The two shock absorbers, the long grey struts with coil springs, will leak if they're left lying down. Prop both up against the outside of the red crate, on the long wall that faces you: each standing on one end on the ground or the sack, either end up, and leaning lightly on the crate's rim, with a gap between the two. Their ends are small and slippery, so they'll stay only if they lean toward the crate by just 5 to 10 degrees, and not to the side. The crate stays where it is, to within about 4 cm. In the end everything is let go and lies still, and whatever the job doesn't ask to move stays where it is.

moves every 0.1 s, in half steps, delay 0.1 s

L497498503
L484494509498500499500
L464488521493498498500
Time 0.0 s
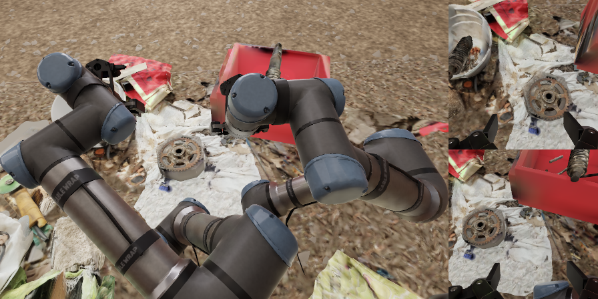C556 R508640360496589546600501509088 L422645383499589545600497507087

L442480536486496496500
L416478554482494495500
L391478571477494494500
L368484590473494493500
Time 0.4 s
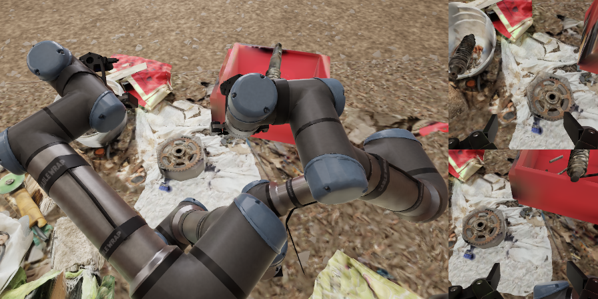C556 R508640360496589546600501509088 L415643387500592540599496509087

L346496609469492492500
L328514627464492492500
L316538641460492493500
L307564653459492493500
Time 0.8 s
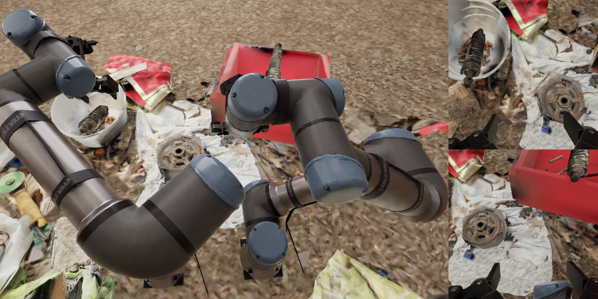C556 R508640360496589546600501509088 L396642400502596528599494513087

L352560622467494495500
L351582626468496497500
L353606632466496497500
L345634642464496498500
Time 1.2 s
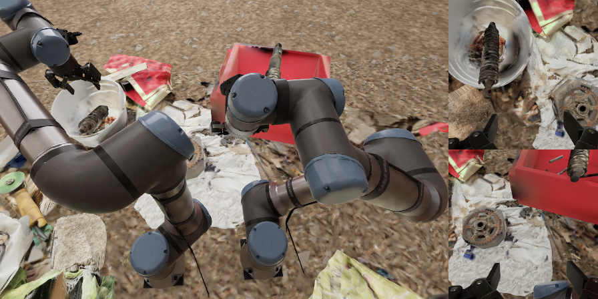C556 R508640360496589546600501509088 L378649414504599515598494516087

L378614612470496498500
L383632613470498498500
L390648611471498500500
L391668613469498501500
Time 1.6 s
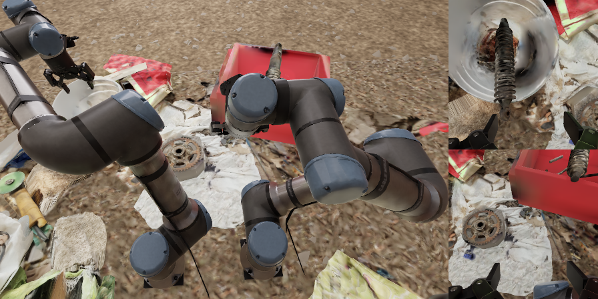C556 R508640360496589546600501509088 L360666431505600500598495519087

L398680608469498501500
L412680598469500501500
L428666581473500501500
L445642564477500500500
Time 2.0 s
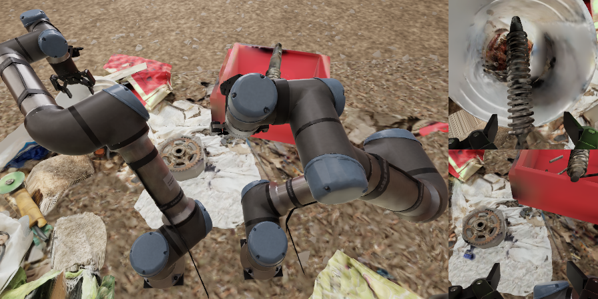C556 R508640360496589546600501509088 L348687443504599488598498520087

L461606547484500501500
L477570529490500501500
L488542516
L494522508
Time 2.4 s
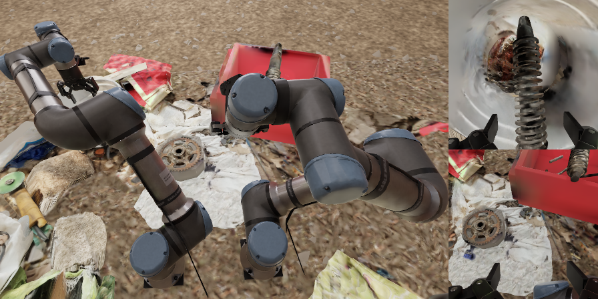C556 R508640360496589546600501509088 L344698449504598481598500520087

L497512505
L499506502
L499504502
hold
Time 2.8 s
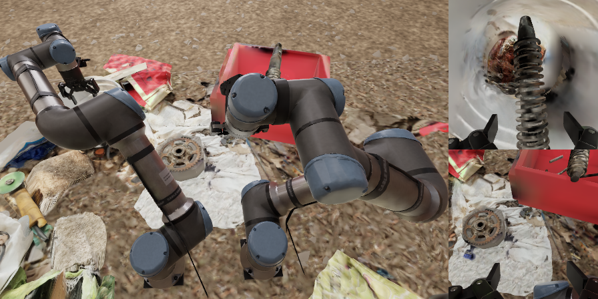C556 R508640360496589546600501509088 L343700449504598481598500520087

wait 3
R500496500
R499488498497502497500
R499472496493504491500
R496456495490506486500
R491438496484510482500
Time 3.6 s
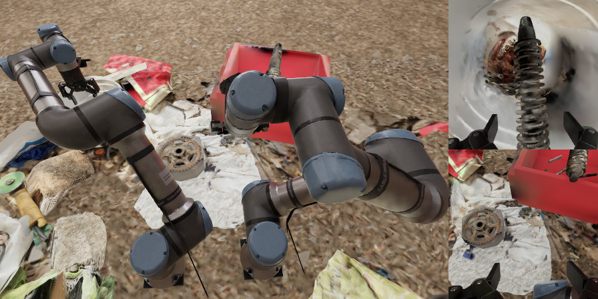C556 R508638360498589545600499508088 L343700449504598481598500520087

R480426504479512479500
R469416515473514479500
R456414534467516478500
R442416558461516480500
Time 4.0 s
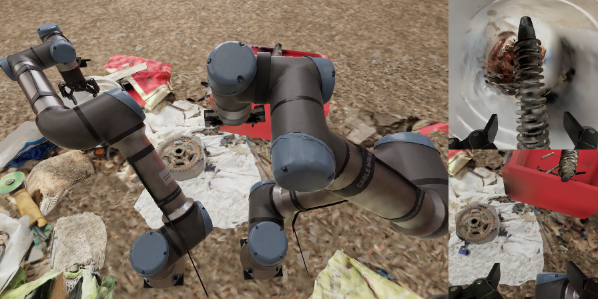C556 R506629360508593537599490503088 L343700449504598481598500520087

R433426592456518484500
R430440633453518489500
R436462675451520495500
R455486719449520504500
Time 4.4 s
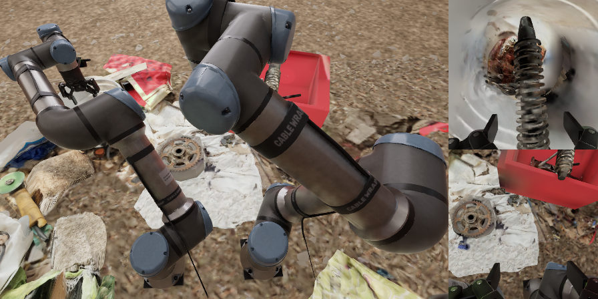C556 R498620371517597518599483498088 L343700449504598481598500520087

R485512758451520512500
R501518712464516512500
R534540734466516518500
R572562750469516523500
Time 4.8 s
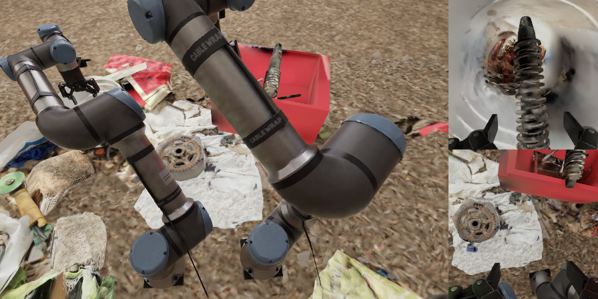C556 R495620398514599498599486493088 L343700449504598481598500520087

R566554700476512519500
R603574720478514525500
R641592728481514528500
R621578682486512523500
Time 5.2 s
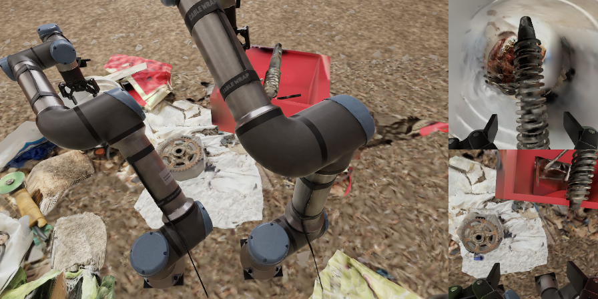C556 R505628424505599487599494489088 L343700449504598481598500520087

R654594689487512527500
R681604681489514528500
R649586640492510523500
R670594634495512524500
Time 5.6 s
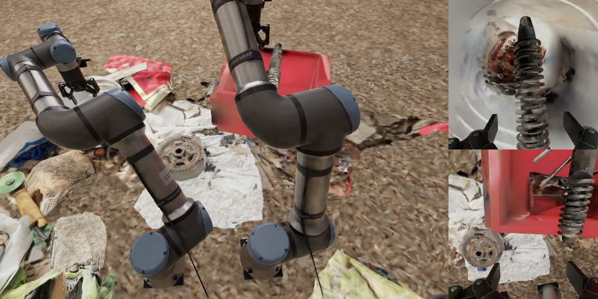C556 R523639447493598482599504483088 L343700449504598481598500520087

R676598620496512524500
R681598608498512523500
R668590591500510521500
R633572566501508516500
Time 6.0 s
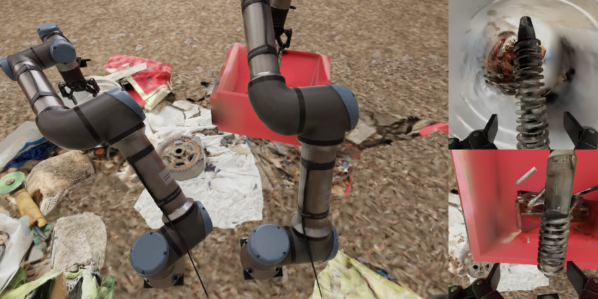C556 R543650461483597481597513479088 L343700449504598481598500520087

R589548543501504510500
R553530524502502506500
R527516513
R512508507
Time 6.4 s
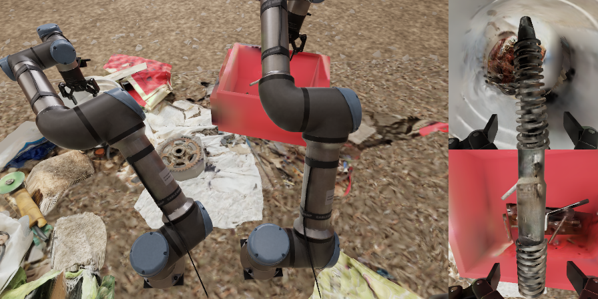C556 R553655465479596481596517477088 L343700449504598481598500520087

R507504504
R503504503
hold
hold
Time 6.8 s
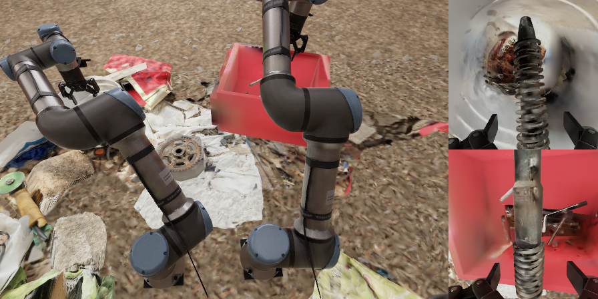C556 R555656466478596482596517477088 L343700449504598481598500520087

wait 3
R497510497 L501510498
R493520496 L503522495
R490532493 L505534494500498500500
R487536491 L506540492
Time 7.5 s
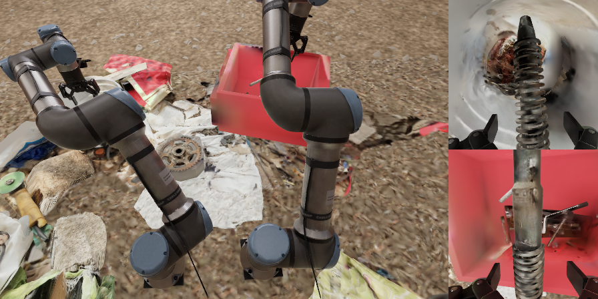C556 R555658466478596482596517477088 L344702449504598481598500520087

R485540490 L506544492
R485542490 L505546490498496501500
R485542490 L505548490
R485536492 L504540491
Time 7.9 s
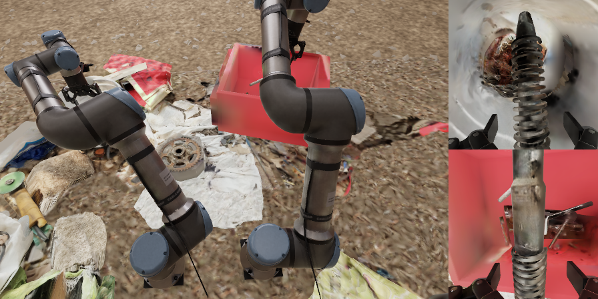C556 R553663465478596482596517477088 L344707448504598480598500521087

R487536491 L504542491
R487536491 L504542491
R487538489 L504544491
R487540489 L502546491
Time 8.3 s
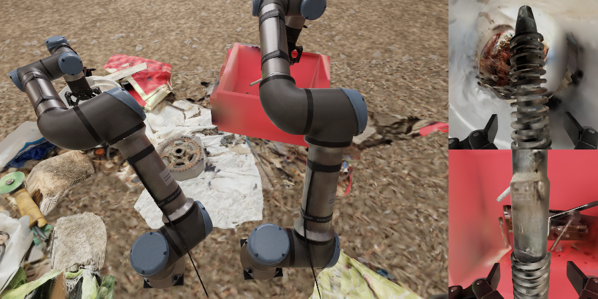C556 R552668464478596482596517477088 L345712447504598480598500521087

R487536491 L502540491
R487536491 L502542491
R487538491 L502542491
R488540489 L501544489
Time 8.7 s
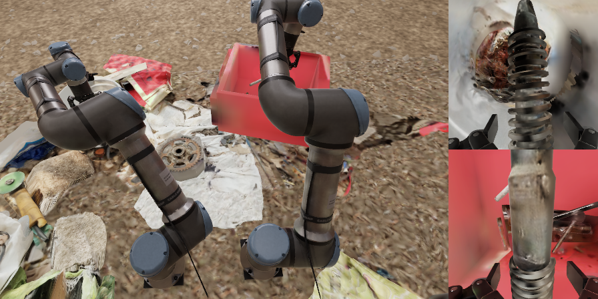C556 R550673463478596482596517477088 L345717446504598480598500522087

R488542489 L501546489
R489536491 L500540492
R491528492 L500532494
R492522494 L500526494
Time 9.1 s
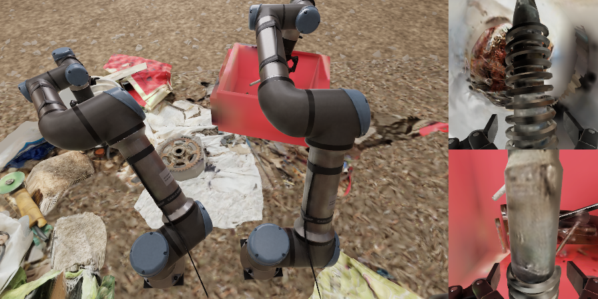C556 R549678462478596482596517477088 L346722445504598480598500522087

R494510495500500500460 L499514496500498500460
R497500497500500500460 L499504498500498500460
R498492499500500500460 L499496498500498500460
R498486499 L499490498
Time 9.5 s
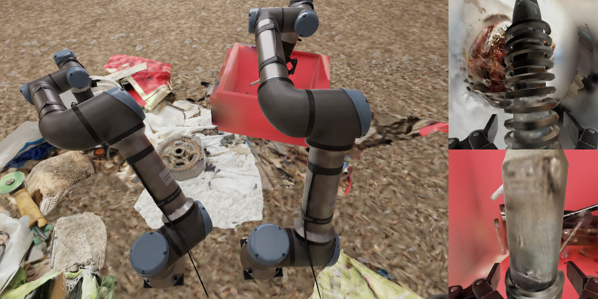C556 R549679462478596482596517477072 L346724444504598480598500522074

R498482499500500500460 L499486498500500500460
R498480501500500500460 L499482496500500500460
R499476498502500499460 L500472494502500501460
R499472498502500499460 L500462494507500502460
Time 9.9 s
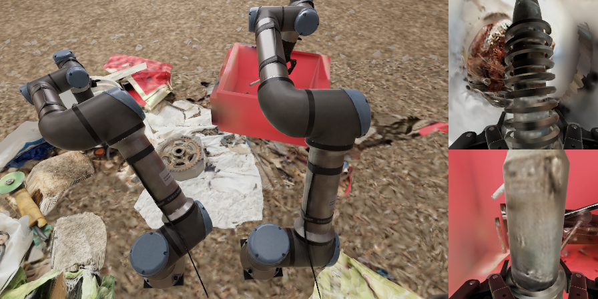C556 R549677462478596482596517477065 L346723443505598479598500522064

R501468498504500499490 L500454492509500502490
R501464496 L501452489511500501490
R501460496506500498490 L501448489511500503490
R501458496506500498490 L501446489511500503490
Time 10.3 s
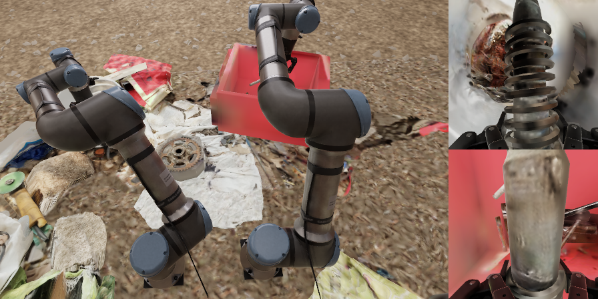C556 R549675462478596482596517477065 L346719442504598483598500522064

R501464496506500498490 L500454492509500504490
R503464495508500498490 L500454492514500504490
R502464493510500497490 L500454492516500504490
R502462493510500497490 L499452490520500505490
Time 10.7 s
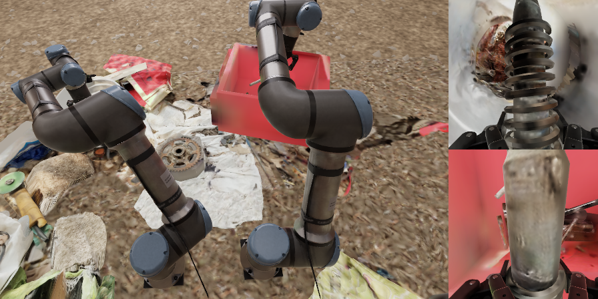C556 R550671461479597484596517477065 L346713441503599487598500522064

R504464493510500497490 L501448489523500506490
R504464493510500497490 L501448489524500505490
R504466493510500497490 L502452491523500506490
R504468491512500497490 L502452491523500506490
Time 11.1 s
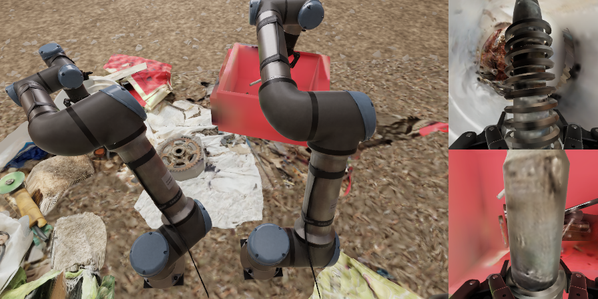C556 R550668461480597488596517478065 L347708440502600496598499522064

R505470490513500496490 L502452491523500506490
R505470488515500496490 L501450489525500507490
R507470488515502496490 L501448489525502507490
R507470488515502496490 L501446489525502507490
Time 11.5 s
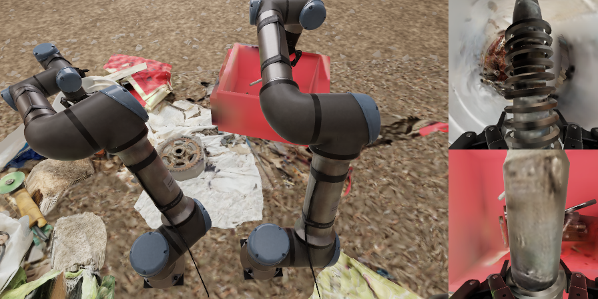C556 R551665460482598493596517479065 L347703438499600505598500522064

R507474488513502496490 L500452492523502506490
R507472488515500496490 L501454489521508507490
R508470485517500495490 L503454489521514508490
R510468485521500494490 L506452486520520511490
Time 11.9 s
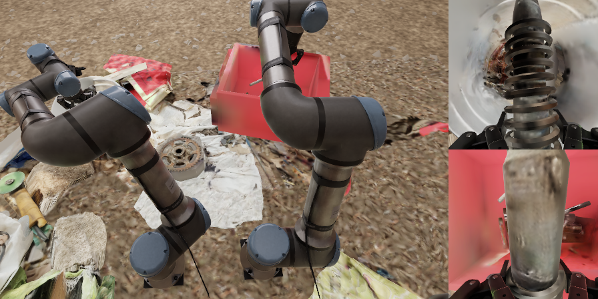C556 R552662458483599498596516479065 L348698437497599514598500520065

R510466485521500494490 L506452486520522511490
R511464482525500493490 L508458485517528514490
R513460480527500492490 L510462485515534515490
R513458480527502494490 L510468485510536514490
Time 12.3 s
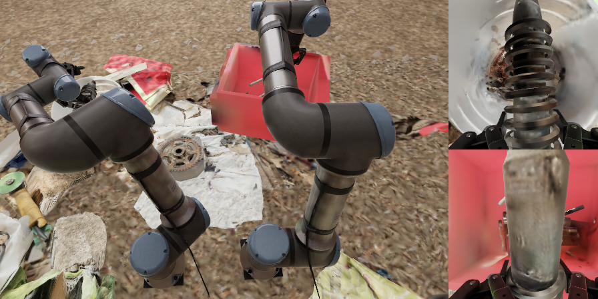C556 R554659456486599507597515480065 L349693435495598521599503510065

R515456479529502494490 L512470484508540514490
R514456477529502494490 L512472484506542515490
R515456479529502492490 L512474484506542515490
R516456477529502492490 L512474484507544517490
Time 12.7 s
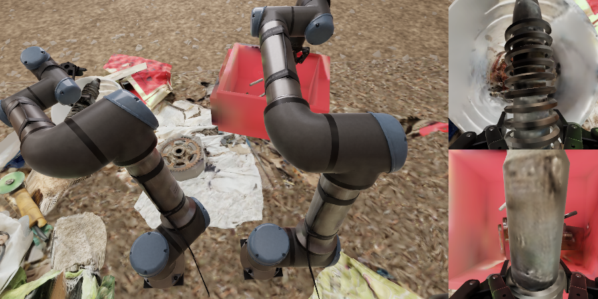C556 R556655454489598519597515481065 L350690433493597525599509493065

R516454477529500492490 L512474484507544517490
R514454477529500492490 L512476484507542517490
R516454477529500492490 L512476484507544517490
R516454477531500491490 L512476484507544517490
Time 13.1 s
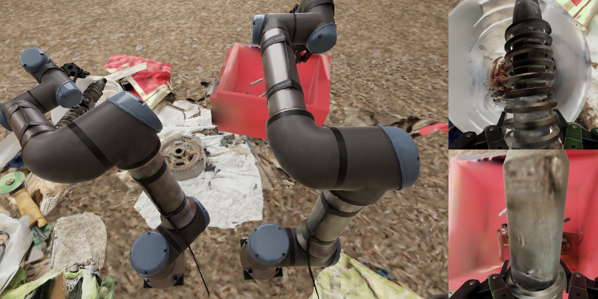C556 R557651452492596528597514482065 L352688431492596528596514478065

R515456479529500492490 L513476486504542515490
R515456479529502492490 L513476486504542515490
R513458480527502492490 L511476487504540515490
R513460482527502492490 L511476487506536513490
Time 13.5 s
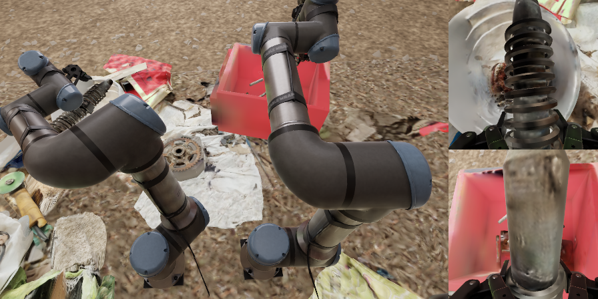C556 R560646449495591540598512484065 L354686429492594532589521460065

R511462482524500495490 L509478489506534513490
R510466485522500496490 L507480490505530511490
R510468485520500496490 L506482492505528511490
R511470487519500494490 L506484492505524509490
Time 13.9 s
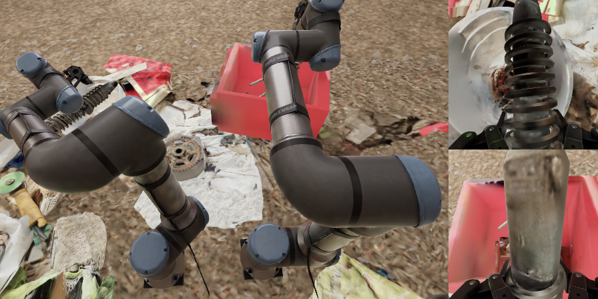C556 R561642447497588548598512485065 L355684427492593535581526448065

R511472487517500495490 L507484494503522510490
R509474489515500496490 L505484494502520508490
R507476490513500496490 L505486494502518508490
R505478490512500497490 L503486495504516507490
